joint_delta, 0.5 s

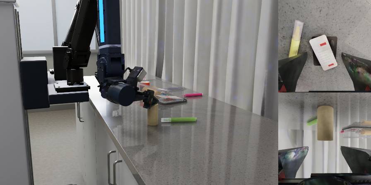R joints -70 124 36 -7 -73 -94, 230 -413 95, 89 33 -31, -35 94 -1, 74. L joints 3 113 38 -16 -1 -28, 238 262 21, -1 0 -100, -51 86 0, 73. Camera -118 -1252 311, 34 92 -20, 94 -35 0

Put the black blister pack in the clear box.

R500500500500500500499 L500533499534500501501
